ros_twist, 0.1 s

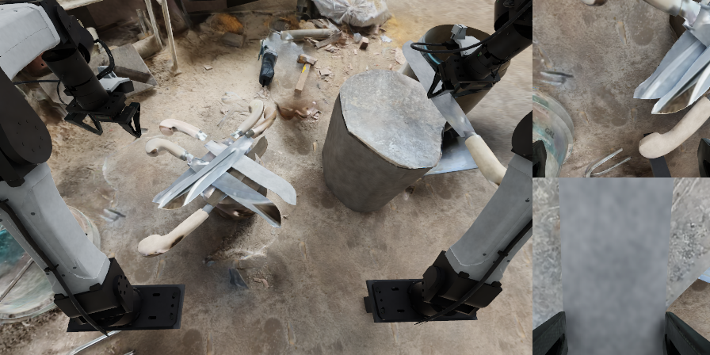R 449 -421 403, 23 4 -97, 6 -100 -3, 59. L 372 374 348, -8 -6 -100, -15 -99 7, 97. Camera -23 45 820, 49 -4 -87, -3 -100 3

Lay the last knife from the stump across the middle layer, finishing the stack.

right_twist: {linear: {x: 0.000, y: 0.000, z: 0.000}, angular: {x: 0.00, y: 0.00, z: 0.00}}
right_gripper: {position: 0.018}
left_twist: {linear: {x: -0.005, y: 0.025, z: 0.011}, angular: {x: 0.01, y: -0.03, z: 0.07}}
left_gripper: {position: 0.098}
